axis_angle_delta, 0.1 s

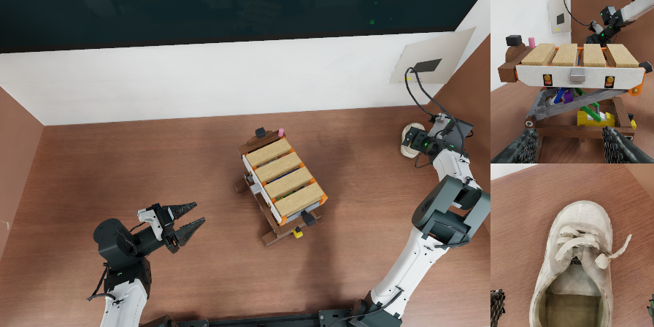R 543 -624 80, 68 -33 -66, -45 -89 -2, 91. L 269 156 240, 47 -88 -4, -88 -47 0, 43. Camera 57 43 865, 48 -3 -88, -7 -100 -1

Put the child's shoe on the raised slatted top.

right position: 0.6 0.0 -1.3; rotation: -0.17 0.25 -0.95 2.5
left position: 0.0 0.0 0.0; rotation: 0.06 -0.81 -0.58 0.1; gripper: 4.3
